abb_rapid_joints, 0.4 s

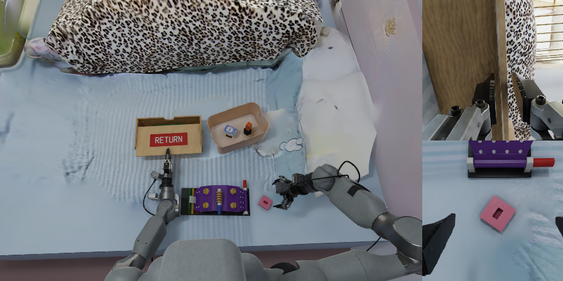R joints 56 14 -124 101 37 0 -46, 342 -296 137, 2 46 -89, 100 -5 0, 100. L joints 59 -73 2 -70 -120 -22 30, 596 183 83, 100 -3 0, 0 0 100, 17. Camera 55 -22 1418, 40 -1 -91, -3 -100 -1
T_ROB_R: MoveAbsJ [56.2,14.4,-124.3,101.2,37.3,0.0,-46.3], vmax, fine, tool0;
T_ROB_R: g_MoveTo 99.5;
T_ROB_L: MoveAbsJ [59.3,-72.5,2.4,-69.7,-119.8,-21.6,30.1], vmax, fine, tool0;
T_ROB_L: g_MoveTo 17.1;

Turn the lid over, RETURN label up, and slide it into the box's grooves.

T_ROB_L: MoveAbsJ [63.4,-70.5,3.0,-77.0,-118.8,-26.5,25.0], vmax, fine, tool0;
T_ROB_L: g_MoveTo 34.8;
